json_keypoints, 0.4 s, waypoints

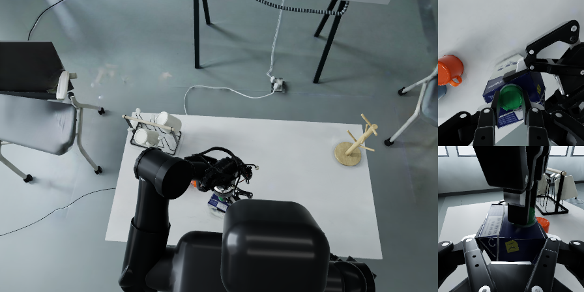R 256 58 138, 36 92 -14, 93 -36 0, 65. L 270 57 172, 0 1 -100, -72 -70 0, 30. Camera -9 49 1222, 42 3 -91, 5 -100 -1
{"right": {"points": [213.0, -53.3, 155.5, 216.1, 72.8, 138.2, 295.4, 42.3, 138.6]}, "left": {"points": [269.6, 56.0, 292.2, 251.7, 39.2, 172.1, 287.7, 74.2, 172.4]}}

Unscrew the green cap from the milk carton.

{"right": {"points": [212.9, -53.3, 155.5, 218.3, 72.0, 138.4, 293.2, 43.2, 138.8]}, "left": {"points": [271.2, 56.4, 294.3, 273.3, 35.3, 174.1, 269.5, 79.4, 174.5]}}
